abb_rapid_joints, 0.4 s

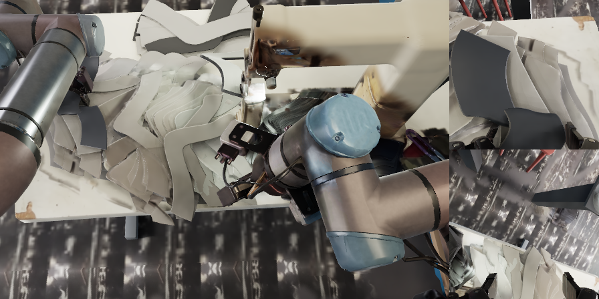R joints 103 -114 121 -103 -72 -11, 288 -17 280, 5 33 -94, -43 86 28, 77. L joints 87 -60 87 -97 -97 -2, 572 380 82, -34 -11 -94, -3 99 -10, 77. Camera 77 29 1011, 37 -2 -93, -4 -100 0
T_ROB_R: MoveAbsJ [102.6,-114.2,121.0,-103.4,-71.8,-10.5], vmax, fine, tool0;
T_ROB_R: g_MoveTo 77.2;
T_ROB_L: MoveAbsJ [87.4,-59.7,87.0,-97.4,-96.8,-1.6], vmax, fine, tool0;
T_ROB_L: g_MoveTo 77.3;

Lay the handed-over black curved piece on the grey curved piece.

T_ROB_L: MoveAbsJ [87.4,-59.9,86.9,-97.3,-96.9,-2.1], vmax, fine, tool0;
T_ROB_L: g_MoveTo 87.6;
